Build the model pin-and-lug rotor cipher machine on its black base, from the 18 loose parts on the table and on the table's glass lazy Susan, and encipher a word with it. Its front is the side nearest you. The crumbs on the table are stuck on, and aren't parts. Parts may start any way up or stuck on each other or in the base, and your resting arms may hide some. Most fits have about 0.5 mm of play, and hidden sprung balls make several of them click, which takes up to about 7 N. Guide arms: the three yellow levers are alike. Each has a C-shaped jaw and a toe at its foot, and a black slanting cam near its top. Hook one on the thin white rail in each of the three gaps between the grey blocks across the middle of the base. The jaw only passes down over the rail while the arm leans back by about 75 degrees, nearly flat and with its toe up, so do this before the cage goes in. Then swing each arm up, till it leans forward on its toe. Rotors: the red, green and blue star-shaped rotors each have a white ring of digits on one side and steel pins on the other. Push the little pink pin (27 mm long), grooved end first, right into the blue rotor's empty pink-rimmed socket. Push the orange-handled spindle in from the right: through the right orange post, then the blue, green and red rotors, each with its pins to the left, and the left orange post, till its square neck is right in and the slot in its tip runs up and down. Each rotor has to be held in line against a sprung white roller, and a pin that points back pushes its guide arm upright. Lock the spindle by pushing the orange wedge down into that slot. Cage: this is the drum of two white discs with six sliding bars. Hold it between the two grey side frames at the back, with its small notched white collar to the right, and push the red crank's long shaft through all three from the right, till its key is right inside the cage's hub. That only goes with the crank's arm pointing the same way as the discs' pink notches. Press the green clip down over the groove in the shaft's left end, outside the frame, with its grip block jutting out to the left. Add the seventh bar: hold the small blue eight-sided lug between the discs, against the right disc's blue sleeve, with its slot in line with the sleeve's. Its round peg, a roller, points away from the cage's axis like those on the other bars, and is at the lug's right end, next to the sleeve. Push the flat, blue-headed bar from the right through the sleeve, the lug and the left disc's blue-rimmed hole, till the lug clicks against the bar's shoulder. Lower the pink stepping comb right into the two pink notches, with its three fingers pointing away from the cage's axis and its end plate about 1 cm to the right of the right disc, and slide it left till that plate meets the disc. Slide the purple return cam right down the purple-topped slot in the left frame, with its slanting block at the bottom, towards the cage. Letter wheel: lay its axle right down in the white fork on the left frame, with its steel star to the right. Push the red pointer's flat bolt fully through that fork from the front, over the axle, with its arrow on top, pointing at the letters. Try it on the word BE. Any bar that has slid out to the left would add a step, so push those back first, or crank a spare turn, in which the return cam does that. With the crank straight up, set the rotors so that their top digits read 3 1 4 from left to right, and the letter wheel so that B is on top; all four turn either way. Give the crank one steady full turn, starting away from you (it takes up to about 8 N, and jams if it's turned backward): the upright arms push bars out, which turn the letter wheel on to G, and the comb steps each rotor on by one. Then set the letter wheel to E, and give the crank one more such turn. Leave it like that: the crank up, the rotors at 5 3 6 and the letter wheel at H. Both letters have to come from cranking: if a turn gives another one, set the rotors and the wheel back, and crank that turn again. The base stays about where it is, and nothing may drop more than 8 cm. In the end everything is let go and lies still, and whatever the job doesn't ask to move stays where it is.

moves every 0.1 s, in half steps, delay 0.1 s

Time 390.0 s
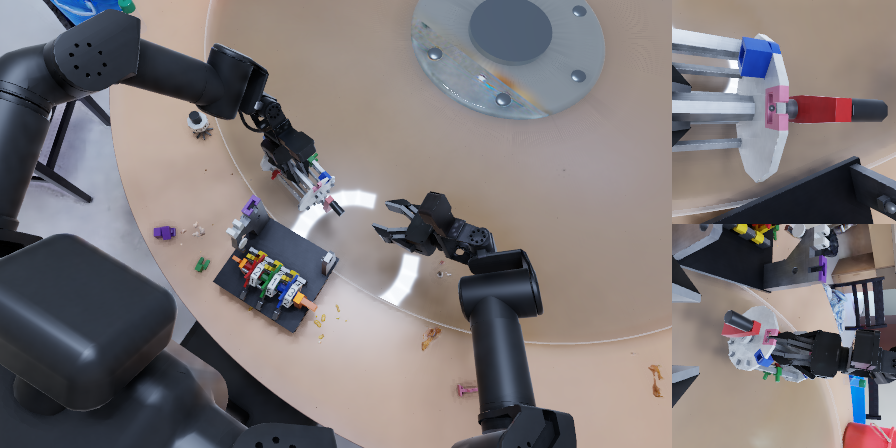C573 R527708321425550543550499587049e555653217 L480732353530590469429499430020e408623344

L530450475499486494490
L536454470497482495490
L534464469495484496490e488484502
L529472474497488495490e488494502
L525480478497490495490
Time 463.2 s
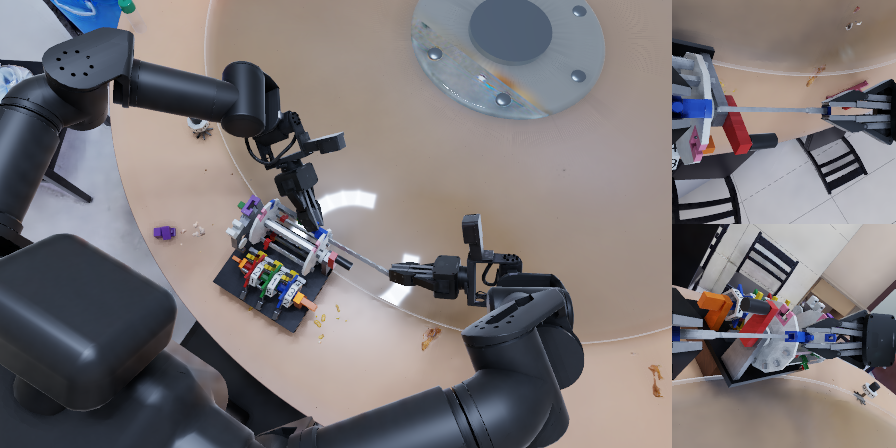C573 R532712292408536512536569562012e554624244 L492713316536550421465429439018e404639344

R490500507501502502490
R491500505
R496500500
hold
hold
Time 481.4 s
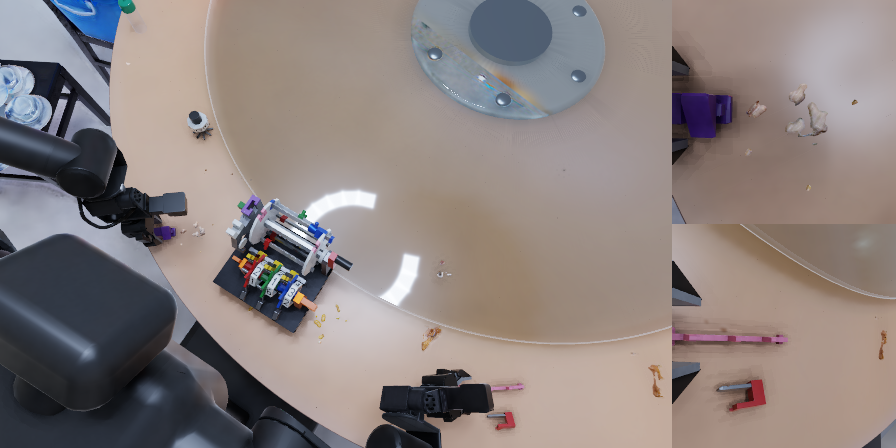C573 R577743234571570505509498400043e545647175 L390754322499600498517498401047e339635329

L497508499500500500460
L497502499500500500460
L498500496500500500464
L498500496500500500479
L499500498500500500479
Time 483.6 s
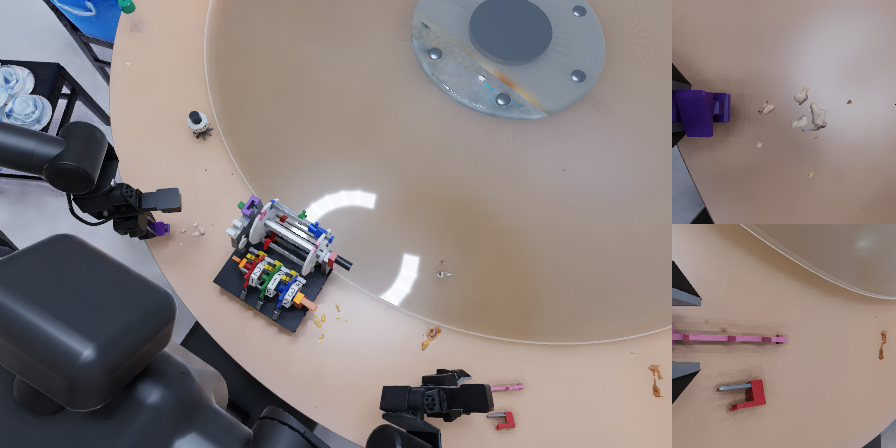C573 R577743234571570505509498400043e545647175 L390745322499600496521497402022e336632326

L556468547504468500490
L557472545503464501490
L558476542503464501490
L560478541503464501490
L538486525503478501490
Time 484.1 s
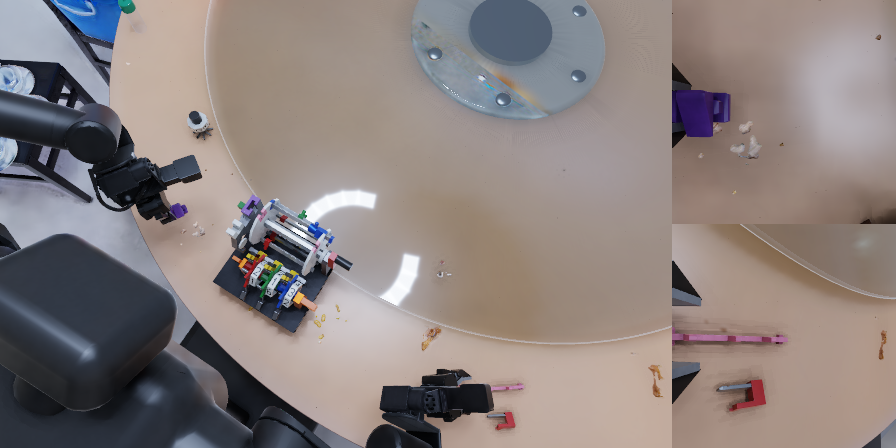C573 R577743234571570505509498400043e545647175 L405737331499600497551498414022e344630333

L539488523503480501490
L551486525501472502490
L542488525502480499490
L543490523502480499490
L556488525501470502490
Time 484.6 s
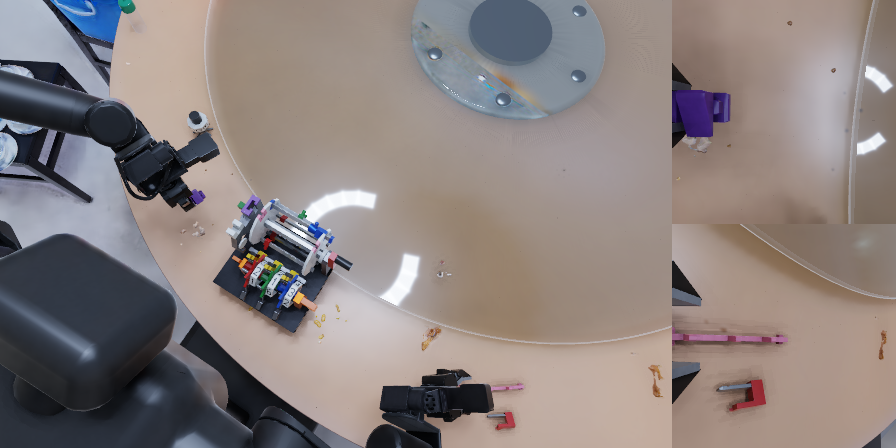C573 R577743234571570505509498400043e545647175 L415734336500600498567499426022e352629338

L549490524501478502490
L546492523501478502490
L556492525501472502490
L550492522502478499490
L550494519502478499490
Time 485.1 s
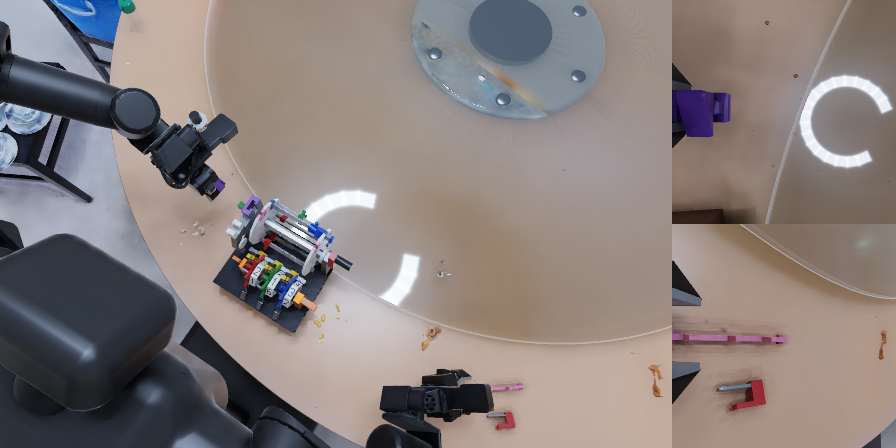C573 R577743234571570505509498400043e545647175 L429731342500600499582499442022e362629342

L558494522501472502490
L550494519501478502490
L550496519501476502490
L560496521501470502490
L550496514502478499490
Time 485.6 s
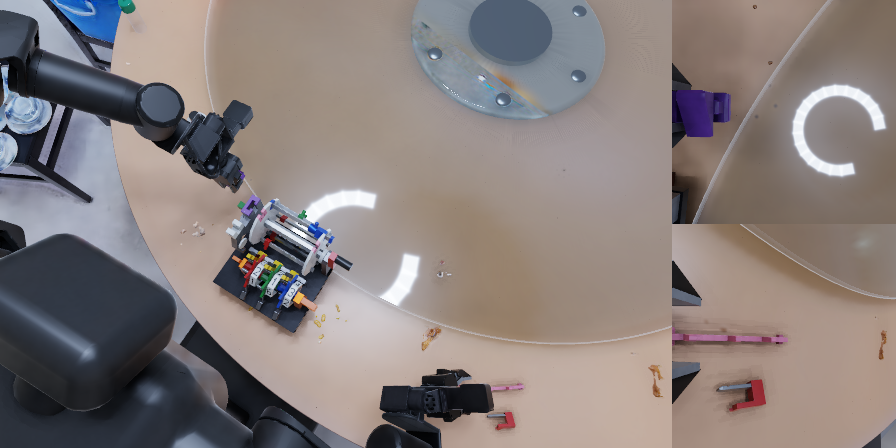C573 R577743234571570505509498400043e545647175 L443730347499600499593500464022e371629345

L549500515500478500490
L558500517501470502490
L550498514503478501490
L548502511500478500490
L557504515500468500490e538544499
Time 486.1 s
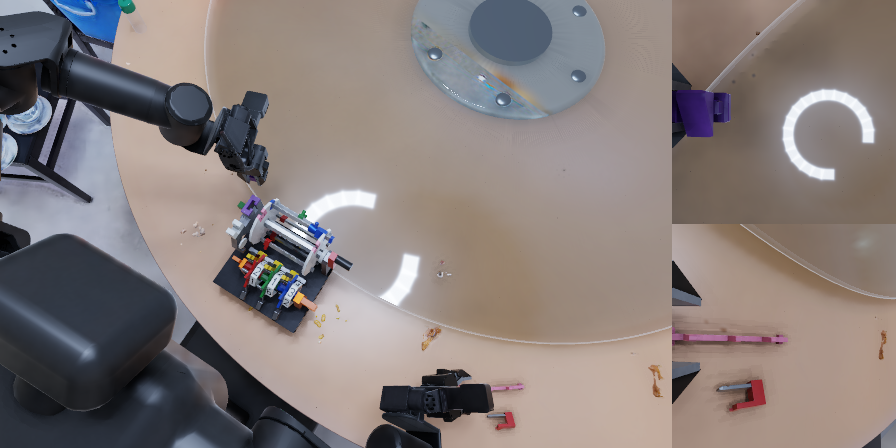C573 R577743234571570505509498400043e545647175 L456729351499600500599501485022e382633346

L543502509500478500490e521546496
L545506504497478499490
L556508512500468500490
L565508509501464502490e554548490
L559510505501462502490e550556483
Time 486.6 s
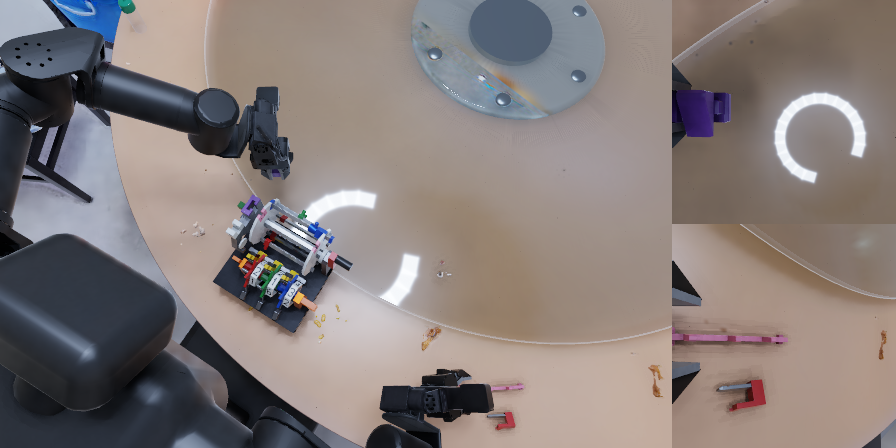C573 R577743234571570505509498400043e545647175 L469730355498600501599501512022e392641345

L557516497497462499490
L553516497497464499490
L544518498500462500490
L537520494501462502490e542556472
L532528488498468501490e534564466
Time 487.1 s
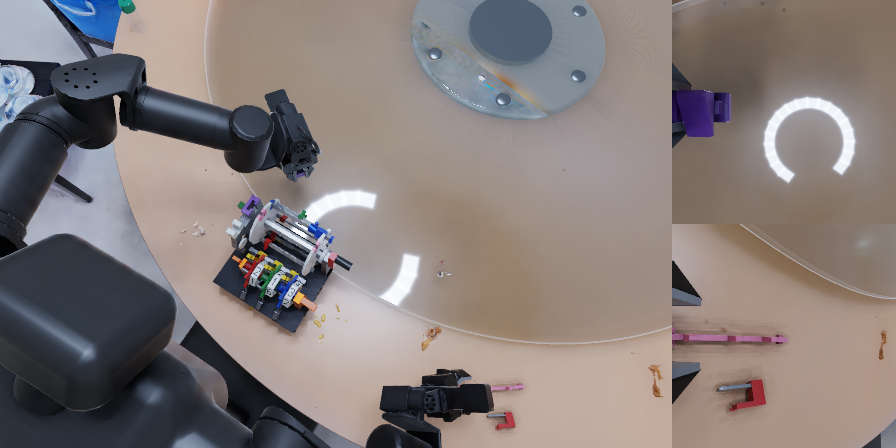C573 R577743234571570505509498400043e545647175 L482733356498600502590501544022e404651341

L525534478496474500490
L516528483498480501490
L509522491500490500490
L503522496e502526486
L500518500e498526488
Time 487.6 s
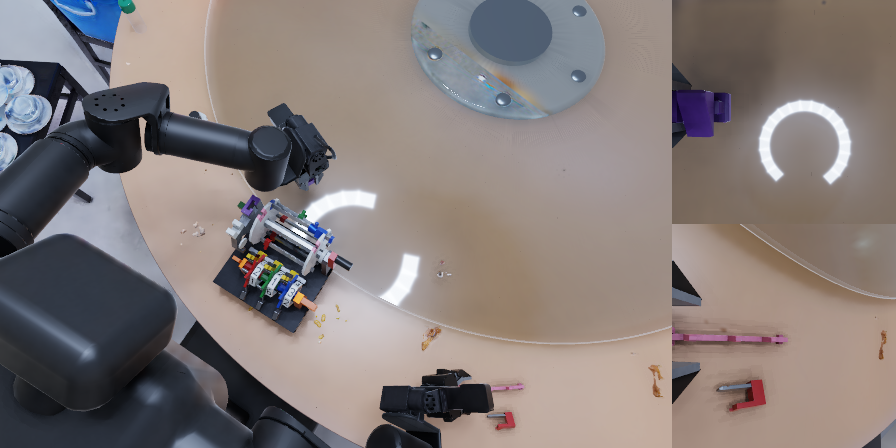C573 R577743234571570505509498400043e545647175 L486740353499600501583501556022e409659336

L499518494
L499512498
L499512498
L500512500
L501510497
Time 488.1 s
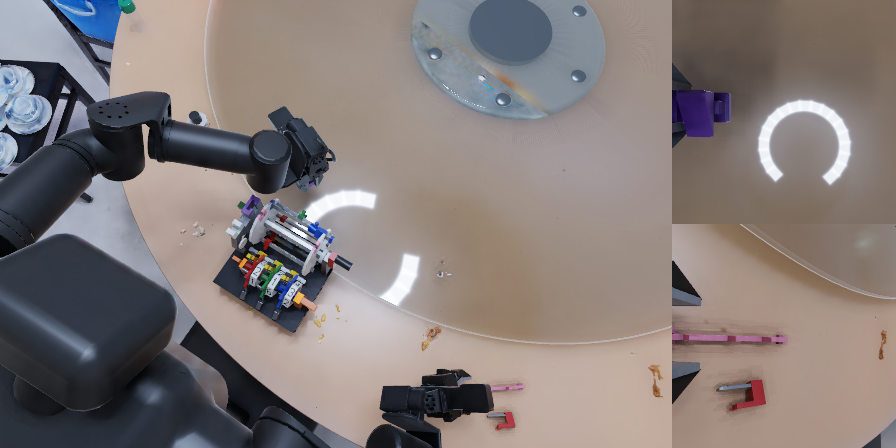C573 R577743234571570505509498400043e545647175 L485743353499600500582501557022e409662334

L499508498
L499508498
L500506500
hold
hold
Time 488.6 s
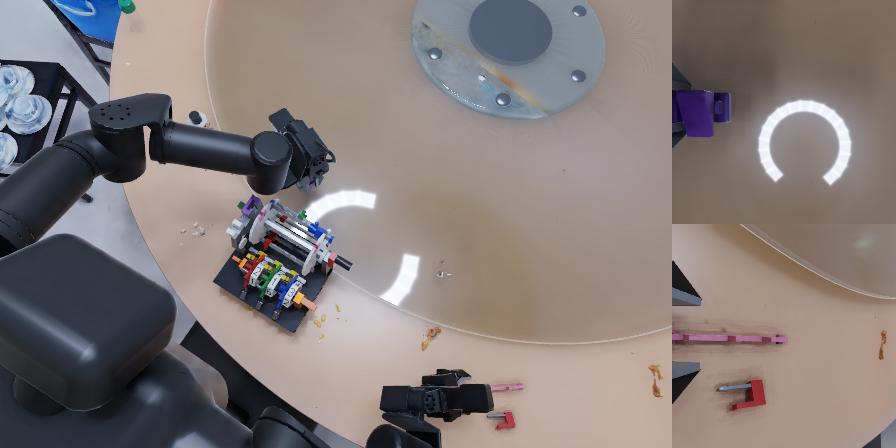C573 R577743234571570505509498400043e545647175 L486744353499600500582501557022e410663334

hold
L499502498500500500527
L499502498500500500527
L499500498500500500523
L500500500500500500507
hold
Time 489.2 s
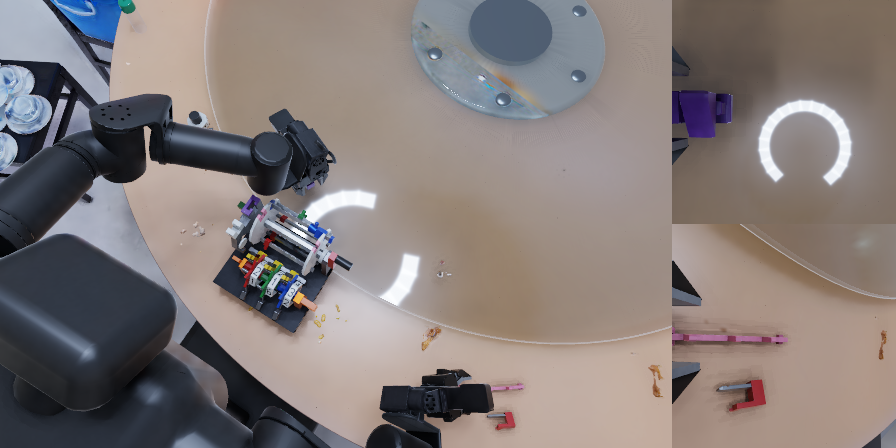C573 R577743234571570505509498400043e545647175 L486744352499600500582501557047e410663334

hold
hold
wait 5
R522520500503502501488 L500484500
R546540497503502501488 L500470500
R538528496502502499491 L501474502
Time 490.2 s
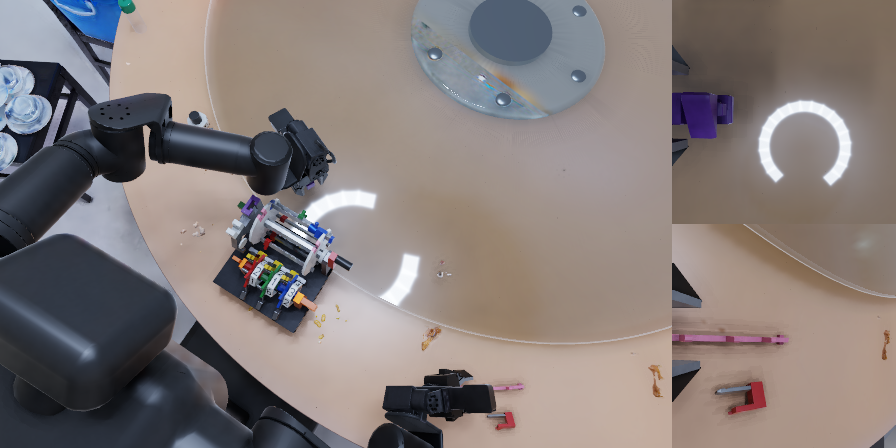C573 R581747234571571506508499400033e544649175 L486741352499600500582501557048e409662335

R527518500 L501472502
R524522503 L500464500
R519518502 L478458514503504501505
R514510502 L455462526505510502505
R510508502 L441468535508510503500
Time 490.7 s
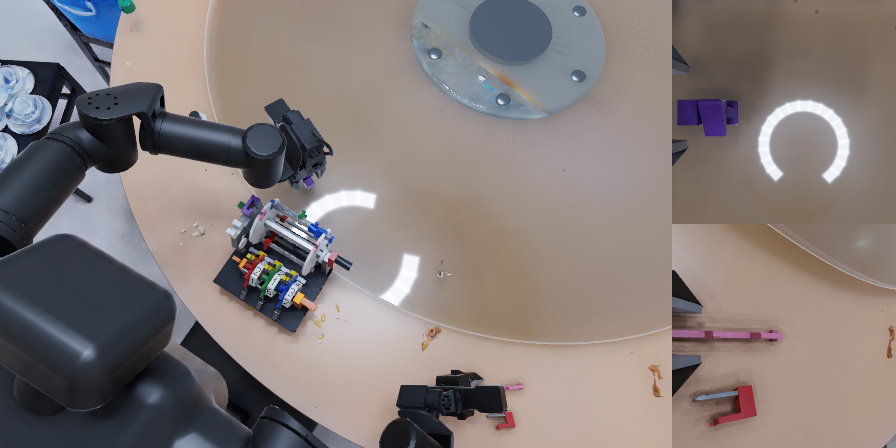C573 R586751234571570506508500400032e542652175 L480733356498600503585500553052e402657338

R505506502500500500468 L441474530508510503500
R501502502500500500467 L437478530506510503500
R500500500498498501478 L436480533506508503500
R500500500498498501495 L437482535505508502500
R500500500500500500495 L436486533504508503500
